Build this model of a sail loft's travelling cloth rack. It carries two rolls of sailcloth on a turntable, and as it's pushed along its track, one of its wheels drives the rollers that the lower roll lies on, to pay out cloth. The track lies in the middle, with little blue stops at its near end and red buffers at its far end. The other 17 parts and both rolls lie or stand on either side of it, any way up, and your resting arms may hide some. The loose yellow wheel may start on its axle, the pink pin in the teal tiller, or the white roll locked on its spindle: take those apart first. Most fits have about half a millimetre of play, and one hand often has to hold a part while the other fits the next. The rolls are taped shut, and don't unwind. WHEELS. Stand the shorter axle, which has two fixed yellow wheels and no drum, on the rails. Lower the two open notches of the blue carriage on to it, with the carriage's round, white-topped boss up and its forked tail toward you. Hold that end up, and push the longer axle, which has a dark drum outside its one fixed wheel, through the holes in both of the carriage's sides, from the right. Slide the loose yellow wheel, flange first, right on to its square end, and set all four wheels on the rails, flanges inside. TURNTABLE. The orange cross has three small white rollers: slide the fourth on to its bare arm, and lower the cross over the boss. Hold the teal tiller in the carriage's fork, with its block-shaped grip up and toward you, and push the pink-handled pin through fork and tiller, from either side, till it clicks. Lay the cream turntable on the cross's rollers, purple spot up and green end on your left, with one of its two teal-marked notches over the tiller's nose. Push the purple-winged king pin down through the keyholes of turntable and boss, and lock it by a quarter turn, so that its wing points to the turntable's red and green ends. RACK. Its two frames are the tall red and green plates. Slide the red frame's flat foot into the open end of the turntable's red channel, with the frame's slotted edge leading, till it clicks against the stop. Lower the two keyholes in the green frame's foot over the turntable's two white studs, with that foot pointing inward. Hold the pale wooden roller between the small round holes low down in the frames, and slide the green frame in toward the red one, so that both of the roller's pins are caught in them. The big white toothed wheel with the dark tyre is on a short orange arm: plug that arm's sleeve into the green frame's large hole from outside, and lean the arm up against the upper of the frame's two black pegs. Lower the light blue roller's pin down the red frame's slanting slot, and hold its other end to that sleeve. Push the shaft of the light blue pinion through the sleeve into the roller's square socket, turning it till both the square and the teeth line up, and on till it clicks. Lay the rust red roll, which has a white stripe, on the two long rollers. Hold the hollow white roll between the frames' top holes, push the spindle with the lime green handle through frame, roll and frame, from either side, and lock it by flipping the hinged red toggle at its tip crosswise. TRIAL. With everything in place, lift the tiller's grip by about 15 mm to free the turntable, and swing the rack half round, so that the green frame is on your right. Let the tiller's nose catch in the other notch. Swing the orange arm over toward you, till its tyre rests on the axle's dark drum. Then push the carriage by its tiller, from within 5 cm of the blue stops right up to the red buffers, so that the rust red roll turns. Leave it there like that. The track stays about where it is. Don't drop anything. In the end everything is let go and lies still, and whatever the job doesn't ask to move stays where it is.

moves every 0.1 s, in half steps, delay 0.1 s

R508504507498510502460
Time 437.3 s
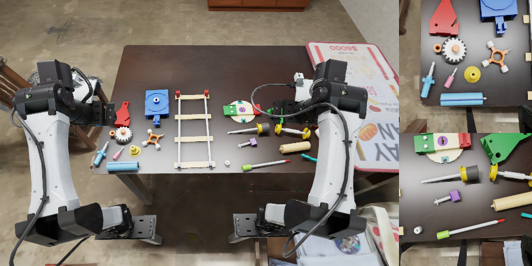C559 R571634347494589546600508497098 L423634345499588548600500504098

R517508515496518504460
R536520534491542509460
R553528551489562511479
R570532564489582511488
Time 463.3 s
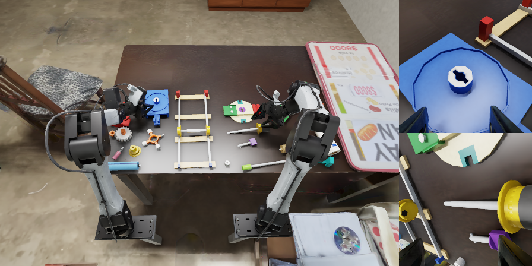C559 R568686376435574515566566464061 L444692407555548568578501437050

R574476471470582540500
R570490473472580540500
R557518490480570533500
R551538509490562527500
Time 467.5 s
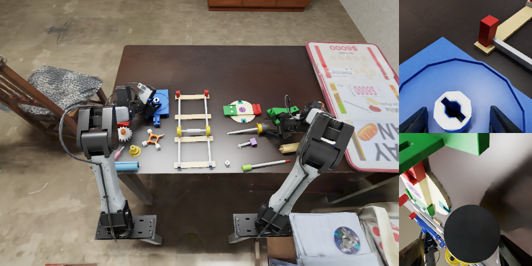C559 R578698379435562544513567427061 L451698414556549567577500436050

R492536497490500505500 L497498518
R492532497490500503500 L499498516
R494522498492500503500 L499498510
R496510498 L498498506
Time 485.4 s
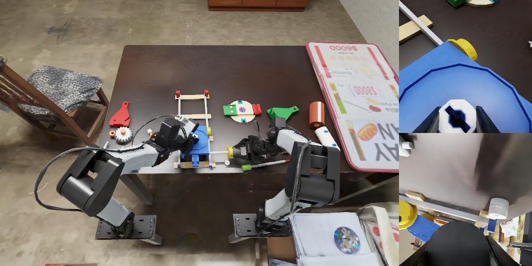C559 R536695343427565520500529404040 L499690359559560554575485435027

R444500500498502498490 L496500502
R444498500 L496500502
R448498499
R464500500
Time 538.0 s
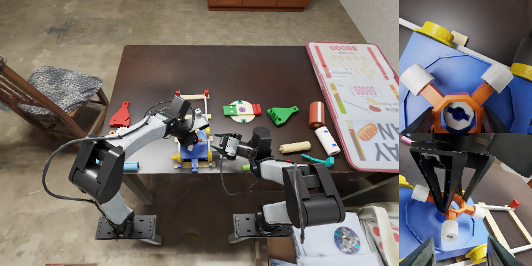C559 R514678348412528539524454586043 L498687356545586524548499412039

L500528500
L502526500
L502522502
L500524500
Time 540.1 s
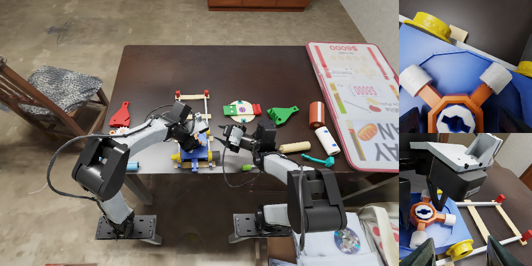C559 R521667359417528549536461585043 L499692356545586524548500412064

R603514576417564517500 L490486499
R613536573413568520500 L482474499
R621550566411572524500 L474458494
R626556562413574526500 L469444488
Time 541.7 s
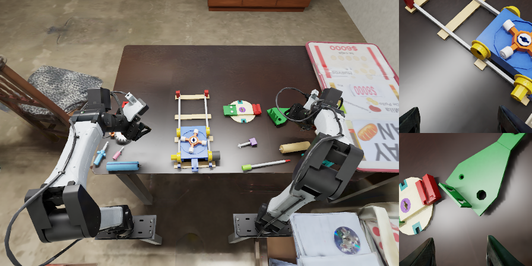C559 R602678377485579559576547456043 L447659355549571550573499431064

R613540411440588530500 L476420445521504483500
R606540399440588530500 L491434456517506485500
R599538387440590530500 L508448467513508489500
R594534380440590530500 L512456475511508491500
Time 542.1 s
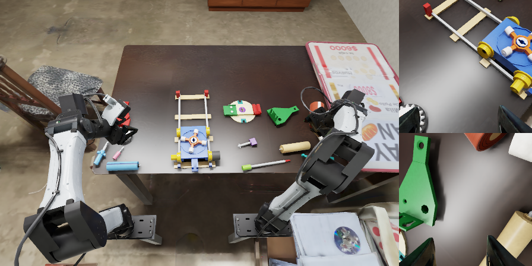C559 R621680366497589545544541420043 L442653350551565556575499433064

R584536370442592528500 L515460481510508493500
R576538365442590528500 L513462483510508493500
R558550366444586526500 L511464483510506495500
R548558375445582524500 L509464483510506495500
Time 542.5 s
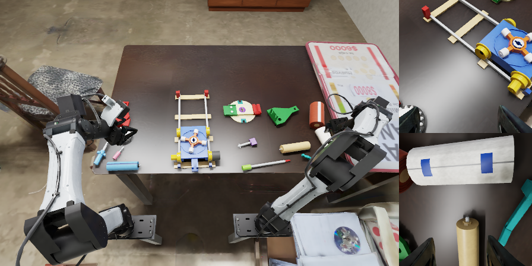C559 R637683351504596527501527404043 L442652349552564556574499432064

R526556398453564519500 L509468487508506495500
R513544421461548517500 L507476492506504496500
R503528446471528512500 L504490496
R498516462479518509500
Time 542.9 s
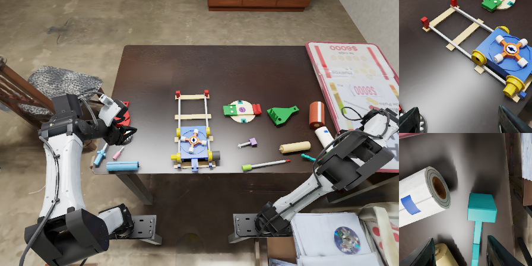C559 R642689340503599513475513404043 L443647348555561557572500430064

R494512468481510509500
R492512470483508509500
R492512472483506509500
R492512472483506509500
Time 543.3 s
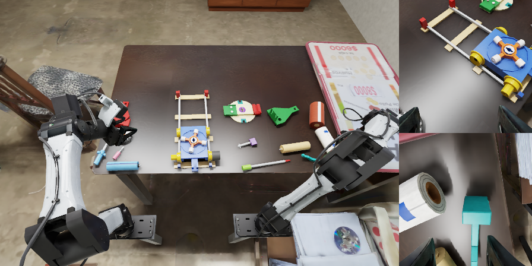C559 R642689340504599511473512405043 L443647348556561557572499430064

R490512475485504509500
R488510477487504509500
R489506483492502506500
R494502492
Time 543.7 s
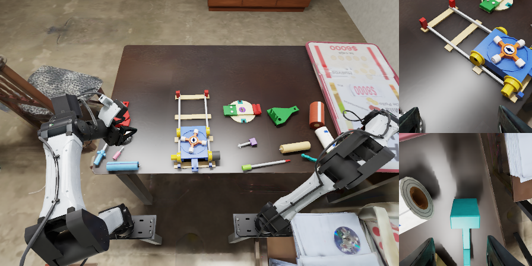C559 R642691337501600505470505405043 L443647348555561557572499430064

R496500498
hold
hold
hold
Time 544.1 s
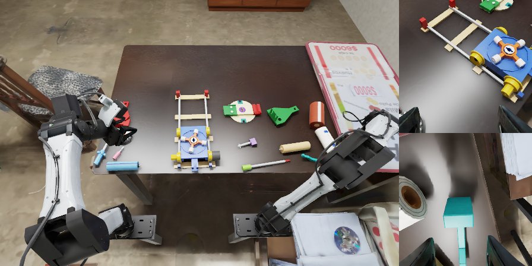C559 R641691336500600504470504405043 L443647348555561557572499430064

hold
R500512502
R502526502
R502542502
R502554502
R504556504502500500500
R506550508
R508542507
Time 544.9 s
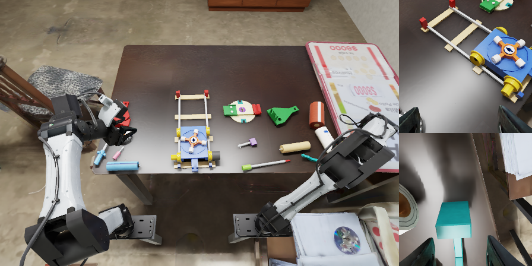C559 R641697336499600503470503405043 L443647348555561557572499430064

R506538508
R506536506
R504532506
R504532504
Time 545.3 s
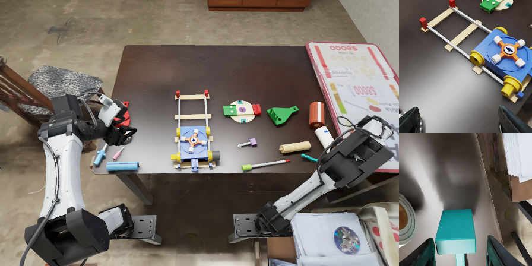C559 R641700336499600504470503405043 L443647348555561557572499430064

R502532504
R502532504
R502528502
R502522504
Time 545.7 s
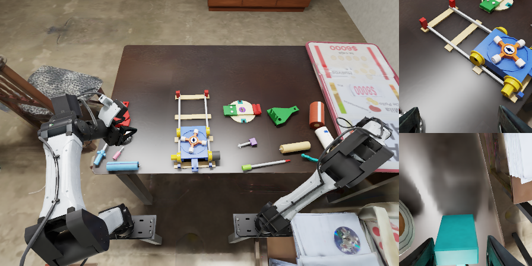C559 R641702336500600504470504405043 L443647348555561557572499430064

R500518502
R500518502
R500518502
R500514502
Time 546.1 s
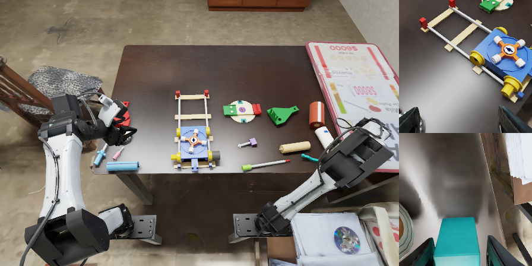C559 R641703336500600504470504405043 L443647348555561557572499430064

R502508504
R502504502
hold
hold
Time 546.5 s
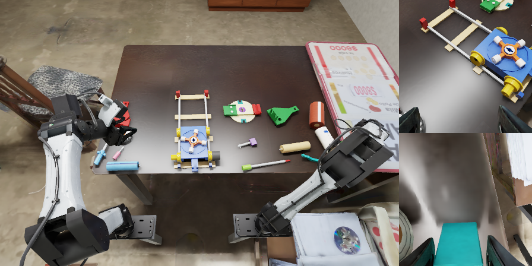C559 R642704336501600505470505405043 L443647348555561557572500430064

hold
hold
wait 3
R498500500500500502460
R498500500498500502460
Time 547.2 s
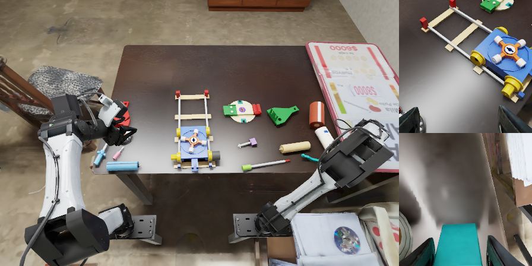C559 R642704336501600505470505405029 L443647348555561557572500431064

R498500500498500502472
R498500500498500502471
R498500500498500502471
hold
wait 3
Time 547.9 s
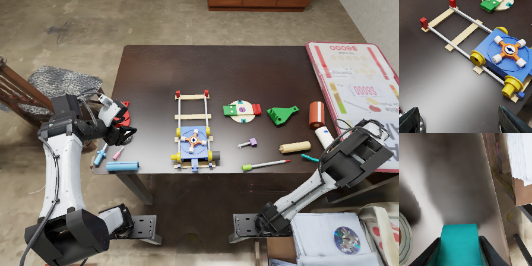C559 R642704336500600504470504405030 L443647348555561557572500431064

R500484500500500500490
R500466500
R500438502500500498490
R500410504
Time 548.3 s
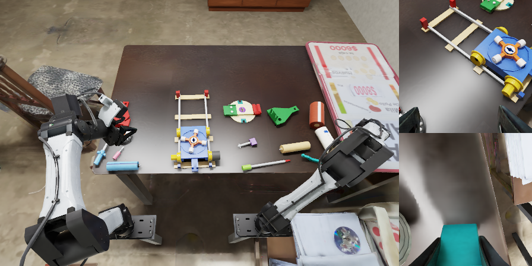C559 R642702336498600503470502405030 L443647348555561557572500431064

R508388503499504488490
R512374497497508482490
R515356487492514474490
R519338481488516465490
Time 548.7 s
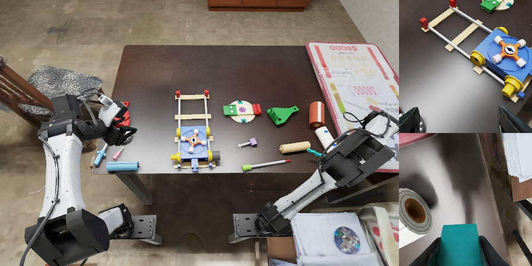C559 R645690338502600503467503406030 L443647348555561557572500431064

R507348488488500465490
R492364493488482471490
R470402504489454481490
R461428517489430489490
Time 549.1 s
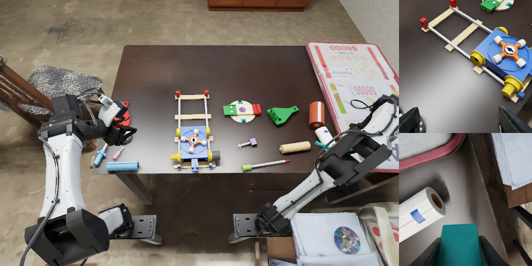C559 R645676339511599498471501404030 L443647348555561557572500431064

R456446527492412495490
R454452533494402496490
R454454537496398496490
R452456539500396498490
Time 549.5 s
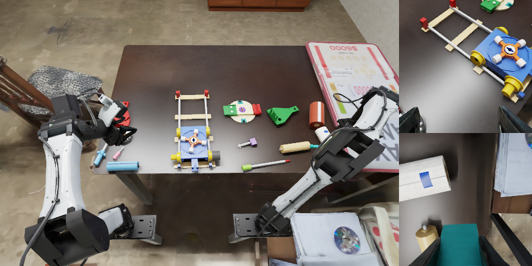C559 R638676345508600496514495401030 L443647348555561557572500431064

R448460539500396500490
R446462540502394502490
R442464538502394502490
R440466536504394502490
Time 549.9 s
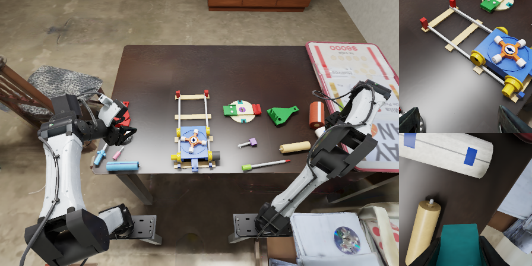C559 R631676352506600497559494419030 L443647348555561557572500431064

R436468534504392504490
R436468534506392504490
R436464534508392501490
R436466534508392503490
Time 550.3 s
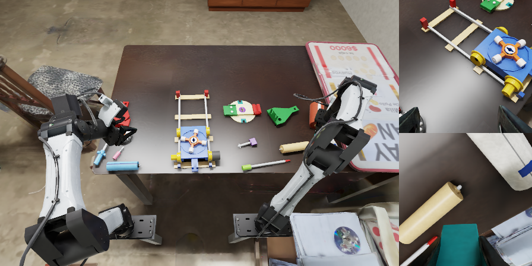C559 R622678358501600495591497458030 L443647348555561557572500431064

R434464534510392503490
R434464532512394503490
R434466530512394503490
R432466528514394503490
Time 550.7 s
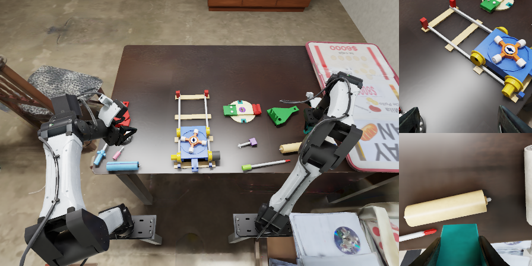C559 R612679363497600494600503507030 L443647348555561557572500431064

R432464528516392505490
R432464526516392505490
R432464526518392505490
R429464525518392505490
